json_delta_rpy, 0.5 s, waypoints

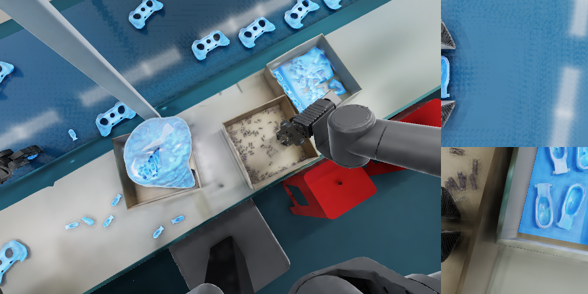R 197 -459 17, 0 0 -100, -98 -19 0, 15. L 600 369 12, 41 8 -91, 20 -98 0, 55. Camera 188 -196 701, 15 -7 -99, -49 -87 -1

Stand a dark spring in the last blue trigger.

{"right": {"position": {"x": 0.2, "y": -3.1, "z": -0.2}, "rotation": {"roll": -0.1, "pitch": 0.1, "yaw": -0.1}, "grip": 0.14}, "left": {"position": {"x": 0.3, "y": 0.0, "z": 0.2}, "grip": 0.52}}
